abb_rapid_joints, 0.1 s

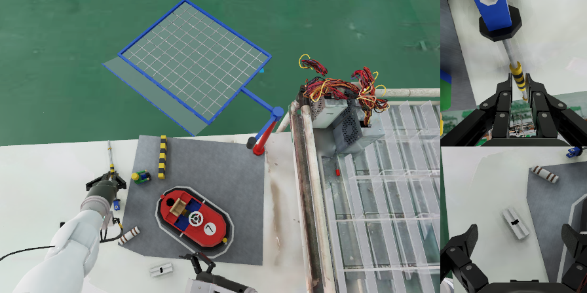R joints 71 -57 -86 75 -59 -22 8, 361 120 84, 18 81 -56, 98 -22 1, 98. L joints -95 80 131 -22 89 19 53, 661 362 17, 57 18 -80, -11 98 14, 16. Camera 447 23 918, 34 -3 -94, 3 -100 4
T_ROB_R: MoveAbsJ [71.4,-56.9,-85.9,75.1,-58.7,-21.7,8.4], vmax, fine, tool0;
T_ROB_R: g_MoveTo 98.3;
T_ROB_L: MoveAbsJ [-94.8,79.6,131.0,-21.9,89.1,18.9,53.3], vmax, fine, tool0;
T_ROB_L: g_MoveTo 16.2;

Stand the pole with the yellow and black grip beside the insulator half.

T_ROB_R: g_MoveTo 98.5;
T_ROB_L: MoveAbsJ [-94.5,79.7,129.1,-20.5,87.1,19.7,57.4], vmax, fine, tool0;
T_ROB_L: g_MoveTo 0.0;
